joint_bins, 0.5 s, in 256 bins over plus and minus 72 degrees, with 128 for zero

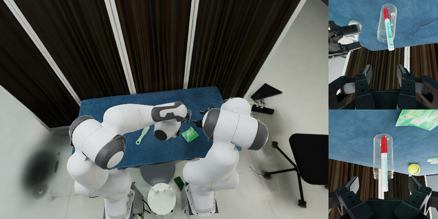R joints -12 2 -15 -155 92 123 -18, 438 -289 134, 59 64 -50, -73 68 0, 85. L joints -1 3 -43 -134 141 163 -20, 417 -179 231, 70 -46 -54, 48 87 -12, 44. Camera -192 -34 1235, 54 -2 -84, -7 -100 -2

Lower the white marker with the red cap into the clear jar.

128 128 128 128 128 128 128 254 128 128 128 128 128 128 128 131
